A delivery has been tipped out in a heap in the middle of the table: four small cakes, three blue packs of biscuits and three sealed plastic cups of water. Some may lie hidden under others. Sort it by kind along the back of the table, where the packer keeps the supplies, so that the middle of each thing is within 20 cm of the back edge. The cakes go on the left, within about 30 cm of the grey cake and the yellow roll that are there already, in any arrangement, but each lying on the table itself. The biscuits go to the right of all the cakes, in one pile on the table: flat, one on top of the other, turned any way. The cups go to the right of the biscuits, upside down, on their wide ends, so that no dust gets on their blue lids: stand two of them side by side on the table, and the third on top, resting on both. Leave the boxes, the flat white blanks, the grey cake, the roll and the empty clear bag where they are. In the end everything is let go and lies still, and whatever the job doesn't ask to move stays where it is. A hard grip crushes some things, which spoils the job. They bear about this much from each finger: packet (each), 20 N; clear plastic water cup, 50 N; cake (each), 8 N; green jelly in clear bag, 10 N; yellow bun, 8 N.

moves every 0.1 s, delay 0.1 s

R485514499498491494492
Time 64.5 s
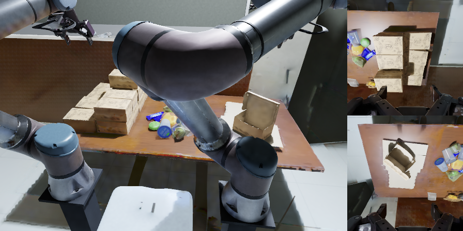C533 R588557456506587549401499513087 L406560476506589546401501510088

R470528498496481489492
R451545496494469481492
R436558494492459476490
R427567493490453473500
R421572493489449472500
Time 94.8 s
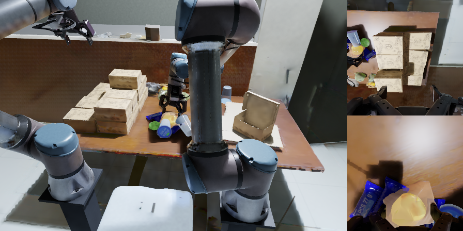C533 R498657485487597478586500450075 L406560476506589546401501510088

R499505498499500500490
R500504498
R500499498
R500495498
R500485498
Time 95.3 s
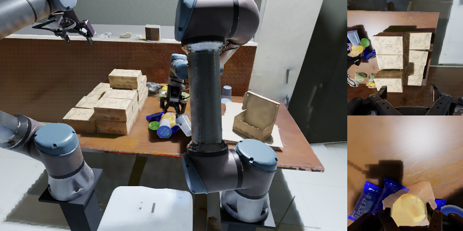C533 R498658485487597477586500449066 L406560476506589546401501510088

R500477499
R500477501
R500481502
R500487502
R500492502
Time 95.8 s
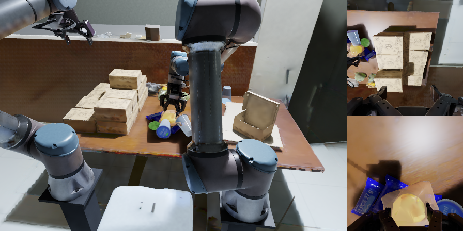C533 R498653484487596476586499450065 L406560476506589546401501510088

R500494502
R500496502
R500498501
hold
hold
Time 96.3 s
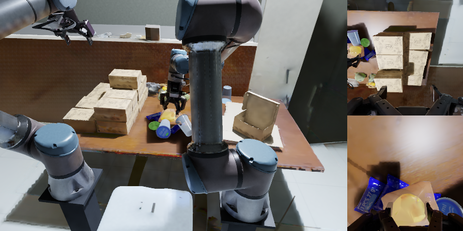C533 R498652485487596477586499450065 L406560476506589546401501510088

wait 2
R498487507500499500500
R497472513500498500500
R491471538500494500500
R485475560501491500500
R481485580500488500500
R478495591500486500500
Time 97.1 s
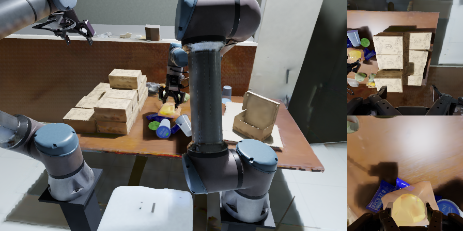C533 R495645495488597477589500454065 L406560476506589546401501510088

R477502597500485500500
R476507599500484500500
R478515590499486500500
R481521580499487500500
R486528557499490500500
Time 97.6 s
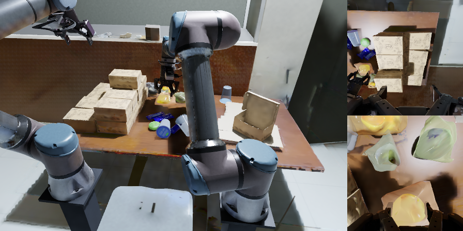C533 R488646524491597476595500468065 L406560476506589546401501510088

R491532537499493499500
R494531521500496499500
R497528510
R498523505
R499518502
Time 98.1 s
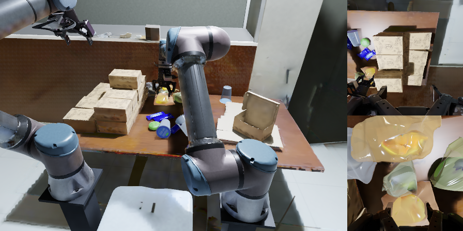C533 R486654534493597475596500474065 L406560476506589546401501510088

R499513500
R500510499
R500508498499500500513
R500506498499500500513
R500505498499500500513
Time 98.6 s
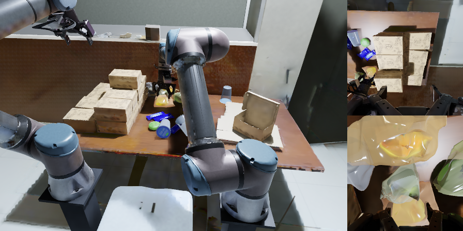C533 R486656534494597475596500474065 L406560476506589546401501510088

R500504499499500500513
R500504499
R500503499
hold
hold
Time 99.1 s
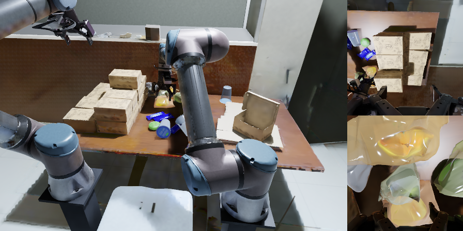C533 R486658533494597475596500474078 L406560476506589546401501510088

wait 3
R501483502
R502467503
R508457487501511500475
R514450472502521499475
R521455450502534499475
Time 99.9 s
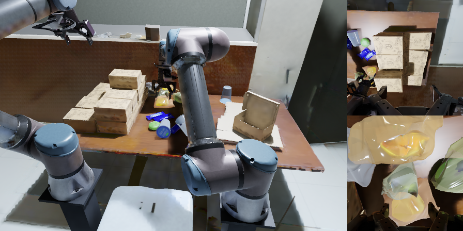C533 R487650532493597475595499470078 L406560476506589546401501510088

R525463433502543499490
R528471421501549500486
R530476414501552501500
R526488419500547501500
R521499427499541502500
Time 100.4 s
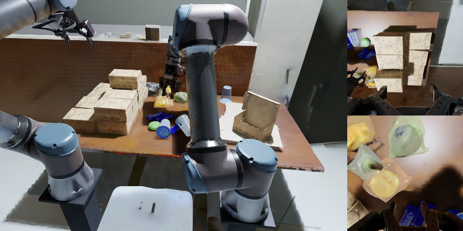C533 R495641511483597482571500430053 L406560476506589546401501510088

R514503448499529501500
R508504466500518501500
R504502481500510501500
R502501490500505500500
R501500495
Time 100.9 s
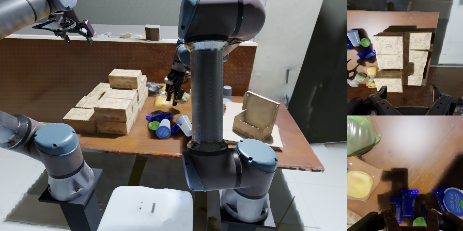C533 R498642499478597486552500415053 L406560476506589546401501510088

R501499498
hold
hold
hold
hold
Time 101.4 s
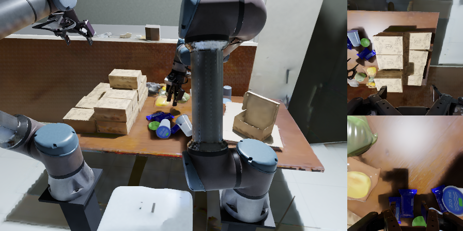C533 R498641498478597486551500414053 L406560476506589546401501510088

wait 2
R497515497
R493529494500501500500
R491540493
R489547491
R489544492
R490539493
R492531494
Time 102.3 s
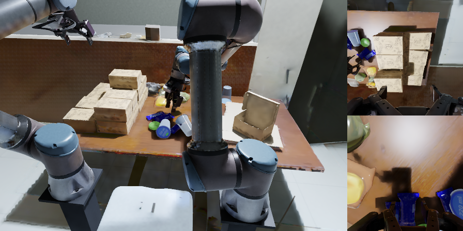C533 R496653497478597487551500414053 L406560476506589546401501510088

R493525495
R495518496500501501477
R496512497500501501477
R497508497500500501477
R498506497
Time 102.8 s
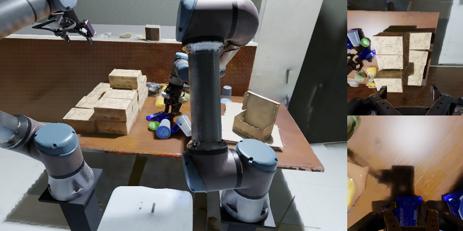C533 R495658496478597487550500414043 L406560476506589546401501510088

R498504498500500500488
R499504497
R499500498
R499495498
R500486499
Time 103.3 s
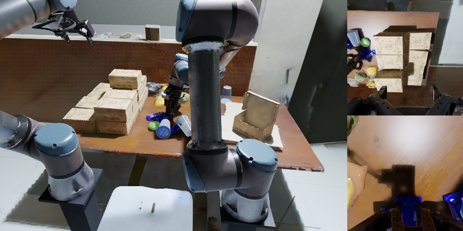C533 R494659496477597487550501414031 L406560476506589546401501510088

R500477499
R500478500
R500482501
R500488501
R500493501
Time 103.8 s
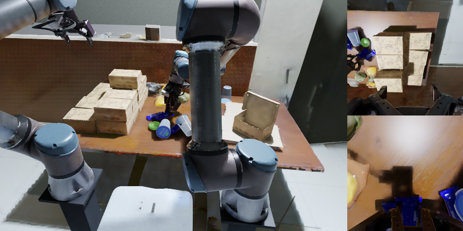C533 R494654495478597487550500414031 L406560476506589546401501510088

R500495501
R500496501
R500497501
R500498501
hold
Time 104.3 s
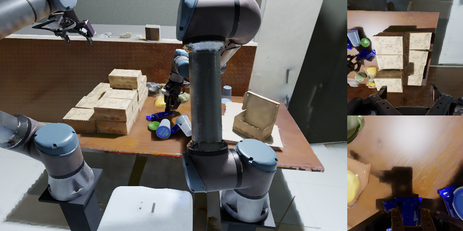C533 R494653495478597487550500414031 L406560476506589546401501510088

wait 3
R503487502499504499500
R507474505499508498500
R518472513499525495500
R530475521498541492500
R542483529499558490500
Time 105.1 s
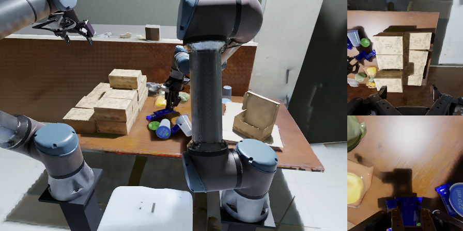C533 R497648497479597489539498408031 L406560476506589546401501510088

R550490535499570488500
R556496539501578489500
R559500540502583490500
R560502541504585493500
R561503541505586496500
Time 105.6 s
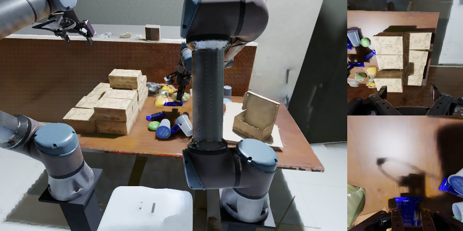C533 R512645509488599503464498407031 L406560476506589546401501510088

R561506541507586499500
R561508541508586501500
R558512538510583504500
R555516536511580505500
R543524528510564505500
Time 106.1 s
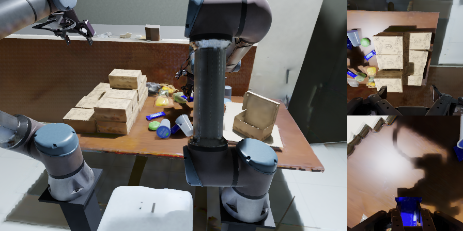C533 R530647521498598519405504470031 L406560476506589546401501510088

R533530520508550505500
R521531512506532503500
R512530506503519502500
R507525503502510501500
R504521501500505501500
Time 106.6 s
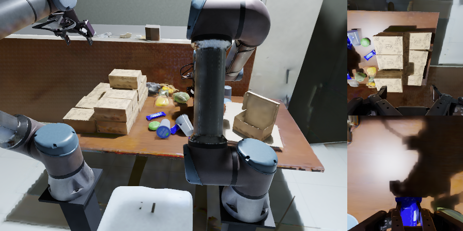C533 R537654527504597526401501511031 L406560476506589546401501510088

R502515500
R501511499
R501508499500501500513
R501506499500500500513
R501505498500500500513
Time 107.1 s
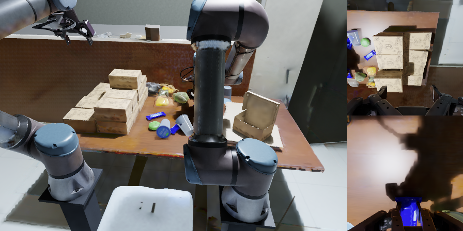C533 R537657527504597526401500513031 L406560476506589546401501510088

R501504498500500500513
R501503498
R501502499
hold
hold
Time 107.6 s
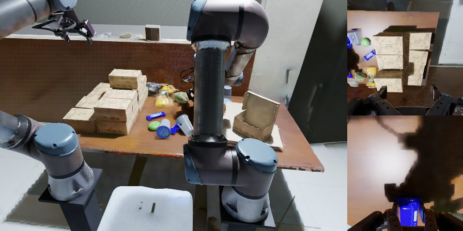C533 R538658526504597526401500513044 L406560476506589546401501510088

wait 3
R496481497499501500500
R493462493499502501500
R471453483497513504509
R449449473495523506509
R427457465492533508509
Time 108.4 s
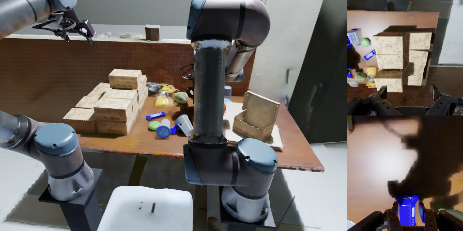C533 R534651524503597523402499519044 L406560476506589546401501510088

R413466459490540509509
R404473456489543509500
R400477455489545508500
R398480454489546507500
R397481453488547506500
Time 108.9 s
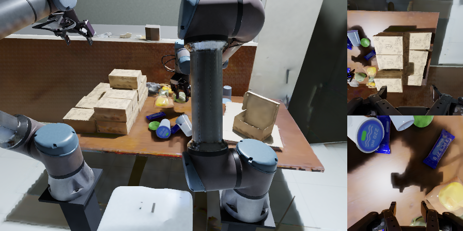C533 R507643511502599511419495559053 L406560476506589546401501510088

R407490458489542504500
R417500462490537503500
R441505473493526502500
R462505482496517501500
R478503490498509501500
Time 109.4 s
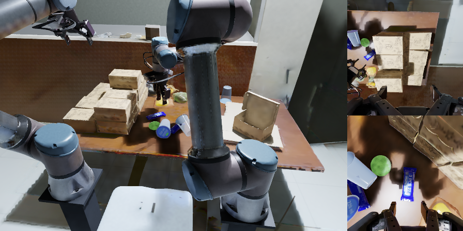C533 R483641500500600501447500585053 L406560476506589546401501510088

R489501495499505500500
R494500498
R497500499
hold
hold
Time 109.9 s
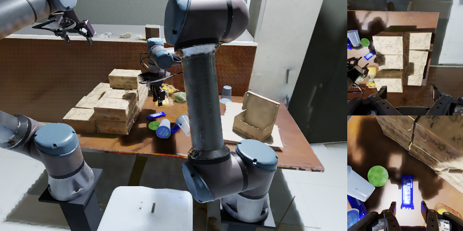C533 R480641499500600500451500587053 L406560476506589546401501510088

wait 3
R501515500
R500530500
R500541500
R500548500
R500544500
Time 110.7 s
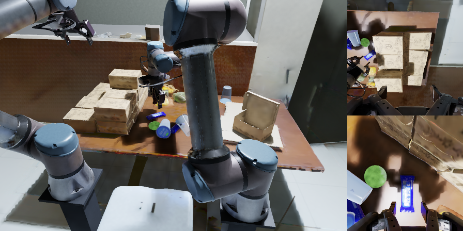C533 R480648499500600500451500587053 L406560476506589546401501510088

R500539499
R500531499
R501524499
R500517499500499500478
R500511499500499500478
